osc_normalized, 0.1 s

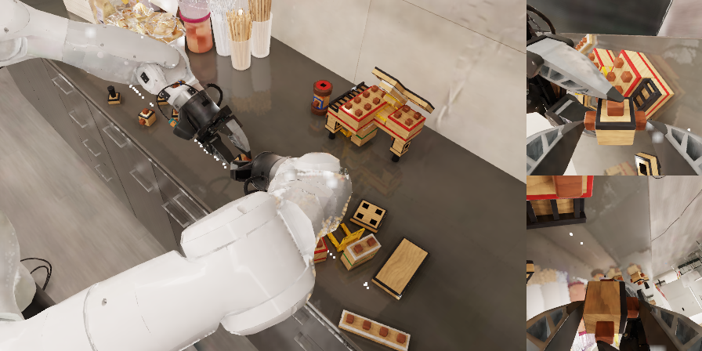R 496 10 113, 5 84 -53, -90 27 35, 42. L 503 20 114, 10 -85 -52, -18 50 -85, 53. Camera 133 -458 807, 42 46 -78, 74 -67 0

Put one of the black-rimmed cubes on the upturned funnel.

[0.000, 0.000, 0.000, 0.000, 0.000, 0.000, 1.00, 0.000, 0.000, 0.000, 0.000, 0.000, 0.000, 0.53]
